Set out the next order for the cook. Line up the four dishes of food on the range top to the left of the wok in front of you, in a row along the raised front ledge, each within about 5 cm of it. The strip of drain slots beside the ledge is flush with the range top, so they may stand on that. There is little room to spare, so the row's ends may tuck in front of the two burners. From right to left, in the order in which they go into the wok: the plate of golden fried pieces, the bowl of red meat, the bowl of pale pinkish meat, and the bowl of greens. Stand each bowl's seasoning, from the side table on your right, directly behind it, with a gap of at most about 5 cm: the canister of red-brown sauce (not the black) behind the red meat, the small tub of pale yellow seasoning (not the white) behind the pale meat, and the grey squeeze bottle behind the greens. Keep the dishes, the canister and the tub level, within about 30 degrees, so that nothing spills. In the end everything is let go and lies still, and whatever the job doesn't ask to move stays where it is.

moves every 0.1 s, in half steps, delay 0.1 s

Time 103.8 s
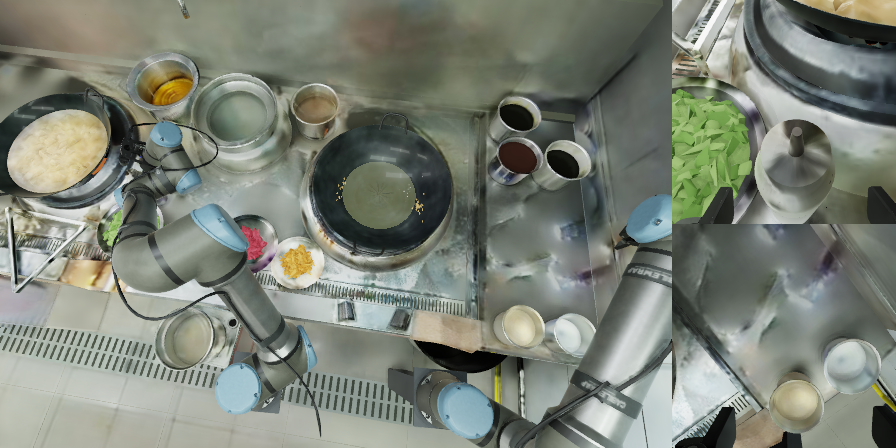C570 R662684296503600500570498428088 L337757390437577499498500600087

L522474499
hold
hold
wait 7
L500500500496504500460
L500498500492508500460
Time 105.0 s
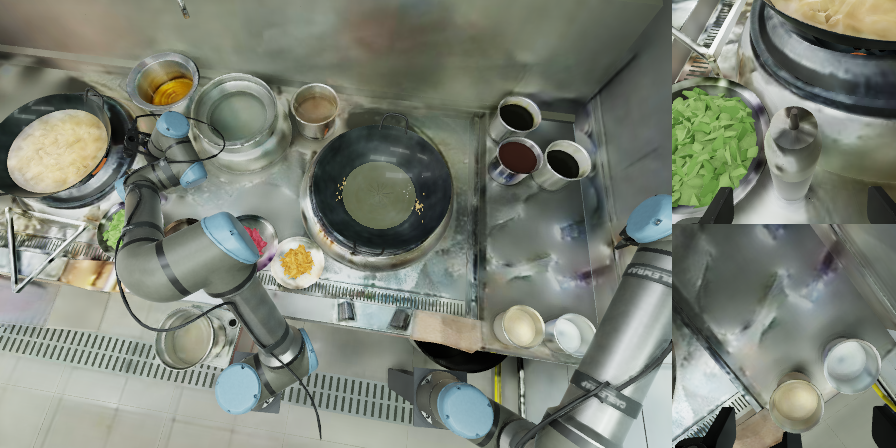C570 R662684296503600500570498428088 L343750390436577499499500600087

L502498500492508500460
L502498502496504500462
L500496504500500500478
L500496504500500500485
L500494504
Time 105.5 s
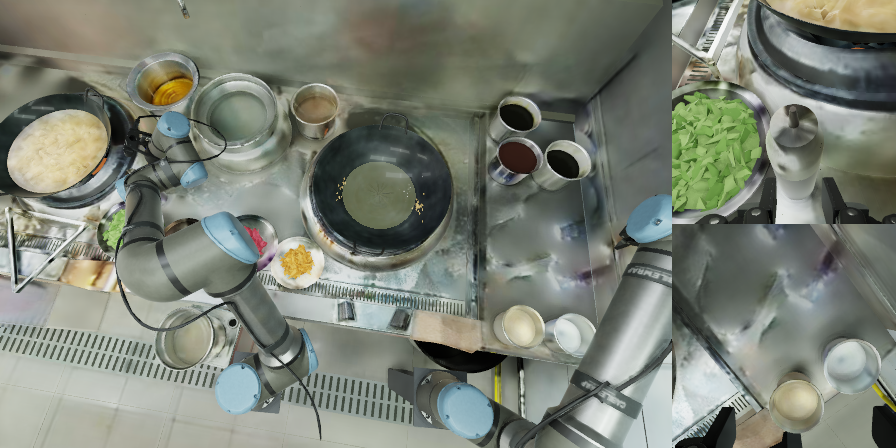C570 R662684296503600500570498428088 L343751390436577498502504600033

L498494504
L498494504
L498496502
hold
hold
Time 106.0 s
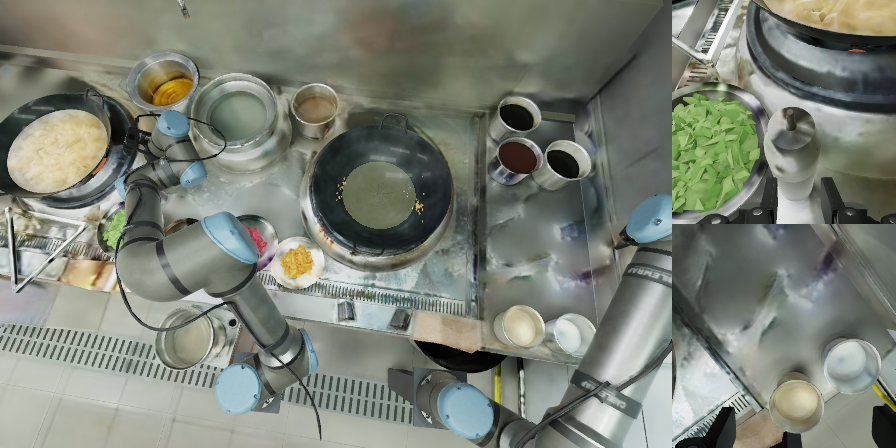C570 R662684296503600500570498428088 L343750390436577498502504600032

L516500507502502500500
L561496527502510496500
L631490552504522492500
L703482568501534486500
L770476573503544482500
L825472565501552478500
